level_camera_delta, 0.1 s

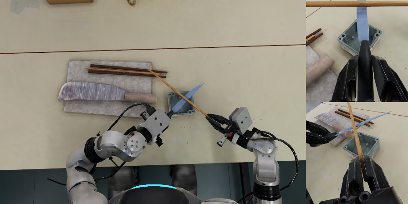R 169 745 87, -73 41 55, 61 2 80, 6. L 40 759 88, 59 61 52, 65 2 -76, 20. Camera 850, 0 98 18, 100 0 0

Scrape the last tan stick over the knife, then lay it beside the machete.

R507506494498499497497 L500500500500500499480
